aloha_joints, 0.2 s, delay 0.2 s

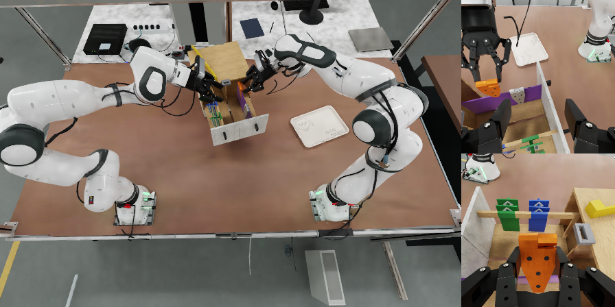R joints 43 4 -12 -113 58 123 -106, 468 -65 344, -13 74 -66, 97 24 8, 46. L joints -86 -26 34 -134 -35 151 64, 340 41 454, 3 -79 -61, -100 -3 -1, 66. Camera -274 -8 1192, 41 1 -91, -1 -100 -2
[-1.505, -0.452, 0.588, -2.340, -0.605, 2.639, 1.109, 0.75, 0.744, 0.075, -0.215, -1.977, 1.014, 2.140, -1.856, 0.52]

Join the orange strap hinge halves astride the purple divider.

[-1.505, -0.452, 0.588, -2.340, -0.605, 2.639, 1.109, 0.75, 0.727, 0.138, -0.224, -1.912, 0.994, 2.087, -1.868, 0.07]
